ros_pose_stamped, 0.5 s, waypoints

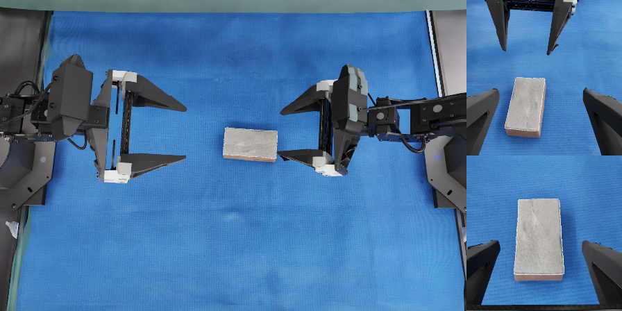R 31 -84 114, 7 84 -54, 100 -9 0, 68. L 2 96 206, 1 -94 -34, -100 -1 0, 68. Camera -135 8 676, 21 0 -98, 1 -100 0
right_pose: {position: {x: 0.0313, y: -0.0838, z: 0.1140}, orientation: {x: -0.649, y: -0.592, z: -0.352, w: 0.324}}
right_gripper: {position: 0.0678}
left_pose: {position: {x: 0.0024, y: 0.0962, z: 0.2062}, orientation: {x: 0.583, y: -0.574, z: 0.409, w: 0.405}}
left_gripper: {position: 0.0681}

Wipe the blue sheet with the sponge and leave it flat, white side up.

right_pose: {position: {x: 0.0312, y: -0.0864, z: 0.1129}, orientation: {x: -0.646, y: -0.597, z: -0.351, w: 0.320}}
right_gripper: {position: 0.0686}
left_pose: {position: {x: 0.0024, y: 0.0962, z: 0.2062}, orientation: {x: 0.583, y: -0.573, z: 0.409, w: 0.406}}
left_gripper: {position: 0.0686}
